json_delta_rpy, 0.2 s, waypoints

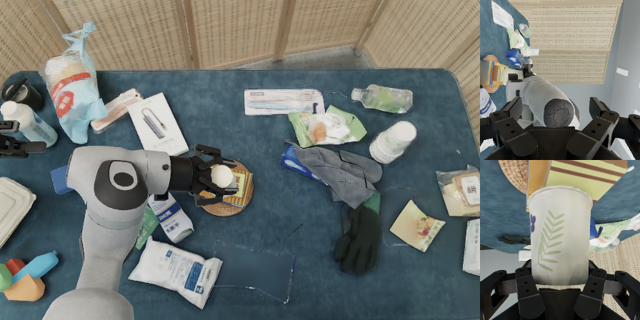R 430 -56 132, 3 -88 -47, 100 -1 8, 51. L 489 320 280, -3 -100 0, 1 0 100, 85. Camera 204 -43 858, 34 -5 -94, -8 -100 2

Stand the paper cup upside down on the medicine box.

{"right": {"position": {"x": 6.3, "y": 1.3, "z": 1.8}, "rotation": {"roll": -0.7, "pitch": -0.4, "yaw": -0.3}}, "left": {"position": {"x": 0.0, "y": -0.2, "z": 0.0}, "grip": 1.00}}
